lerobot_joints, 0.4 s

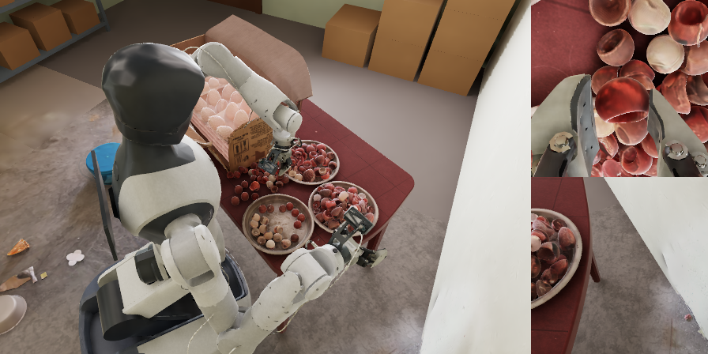R joints -80 -58 120 -130 -35 -7 77, 458 -344 288, 93 25 -27, 26 -97 -3, 126. L joints 146 76 -120 -90 75 -41 33, 412 139 84, -12 -9 -99, -50 87 -2, 30. Camera 3 -717 1123, 25 61 -75, 93 -38 0
{"right_j1.pos": -80.4, "right_j2.pos": -58.0, "right_j3.pos": 120.0, "right_j4.pos": -130.3, "right_j5.pos": -35.2, "right_j6.pos": -7.0, "right_j7.pos": 77.4, "right_grip.pos": 100, "left_j1.pos": 146.3, "left_j2.pos": 75.9, "left_j3.pos": -120.5, "left_j4.pos": -90.2, "left_j5.pos": 75.3, "left_j6.pos": -40.9, "left_j7.pos": 32.7, "left_grip.pos": 24}

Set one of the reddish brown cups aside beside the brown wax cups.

{"right_j1.pos": -80.4, "right_j2.pos": -58.0, "right_j3.pos": 120.0, "right_j4.pos": -130.3, "right_j5.pos": -35.2, "right_j6.pos": -7.0, "right_j7.pos": 77.4, "right_grip.pos": 100, "left_j1.pos": 145.5, "left_j2.pos": 87.9, "left_j3.pos": -121.8, "left_j4.pos": -98.5, "left_j5.pos": 61.5, "left_j6.pos": -38.0, "left_j7.pos": 4.0, "left_grip.pos": 8}
